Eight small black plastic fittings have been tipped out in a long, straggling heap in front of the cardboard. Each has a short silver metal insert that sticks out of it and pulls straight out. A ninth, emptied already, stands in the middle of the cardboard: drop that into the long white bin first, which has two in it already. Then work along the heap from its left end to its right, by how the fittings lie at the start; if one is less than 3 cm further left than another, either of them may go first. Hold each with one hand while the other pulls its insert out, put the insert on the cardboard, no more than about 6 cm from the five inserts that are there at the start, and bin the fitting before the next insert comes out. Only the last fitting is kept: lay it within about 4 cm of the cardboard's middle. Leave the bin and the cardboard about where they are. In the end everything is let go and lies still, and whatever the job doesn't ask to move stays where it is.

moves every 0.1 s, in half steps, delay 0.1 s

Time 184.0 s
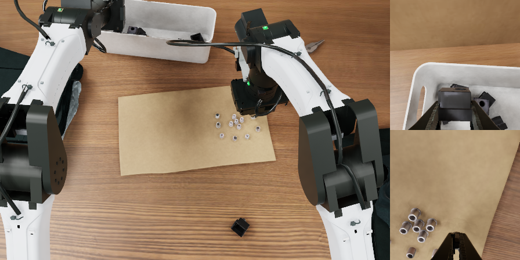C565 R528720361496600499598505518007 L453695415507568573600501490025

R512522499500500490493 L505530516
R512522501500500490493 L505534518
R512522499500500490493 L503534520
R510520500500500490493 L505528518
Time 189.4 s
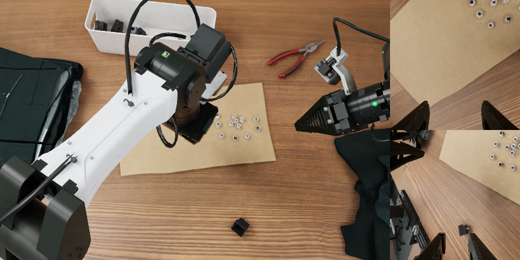C565 R542681335420560500555574538022 L494691340501598519582510443044

R500492496 L553508423482518501500
R500498496 L551514424482514503500
L548520420480512503500
L546526418482510503500
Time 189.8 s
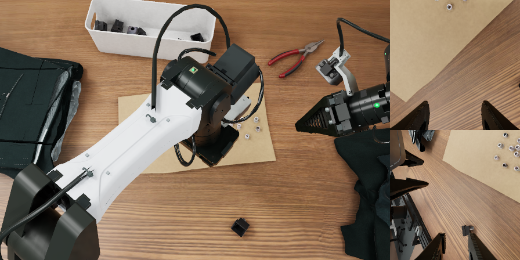C565 R542680335419559500555575538022 L502692328501599510575506434044

L546528418484508503500
L538536412484504505500
L534542410484502507500
L530550415486500507500
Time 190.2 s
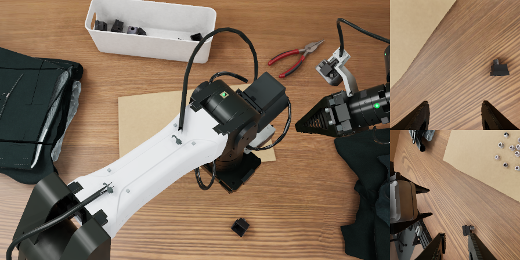C565 R542680335419559500555575538022 L510695316501600504570502429044

L531548425490498504500
L515540441490496504500
L508542454492494506500
L504546464494494506500
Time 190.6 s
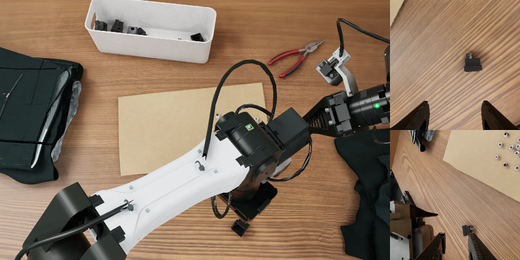C565 R542680335419559500555575538022 L515700308502600501569500428044

L500548466494496506500
L498546466494498508500
L495538470494498508500
L493534476494496506500
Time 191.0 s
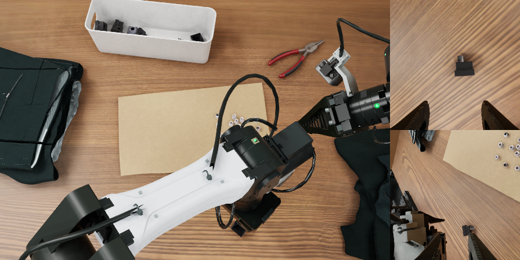C565 R542680335419559500555575538022 L517705305502600501570500428044

L491534480494496506500
L491536480494498506500
L491536480494498508500
L491538480494498508500
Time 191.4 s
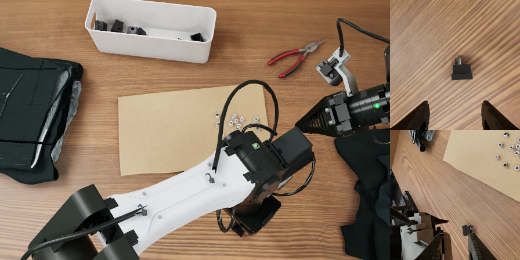C565 R542680335419559500555575538022 L517707305502600501570499429044

L491534480496498508500
L489528480496498508500
L489522480496498508500
L489518484496498506500
